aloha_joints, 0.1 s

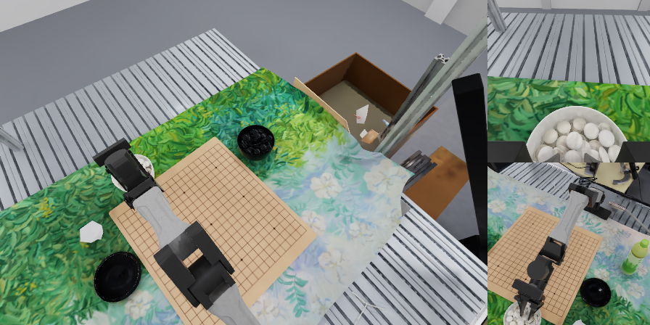R joints 4 145 117 -3 0 0, 665 50 57, 85 7 -52, 8 -100 0, 28. Camera 150 -2 805, 39 -30 -87, -61 -79 0
[0.075, 2.535, 2.036, -0.046, -0.002, -0.004, 0.38]

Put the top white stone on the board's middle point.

[0.075, 2.535, 2.036, -0.046, -0.002, -0.004, 0.21]
